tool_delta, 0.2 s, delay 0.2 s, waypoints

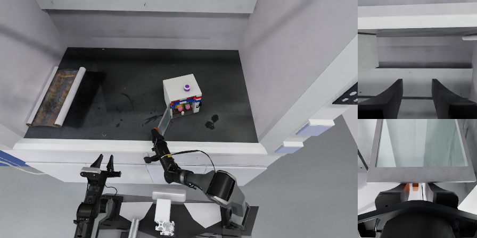R -109 839 417, -42 4 91, 2 100 -3, 26. L -315 838 292, 7 14 99, -100 -1 7, 41. Camera 940, 1 86 51, 100 -1 0

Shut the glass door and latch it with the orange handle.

R550501466500508501496 L499500500501500500501
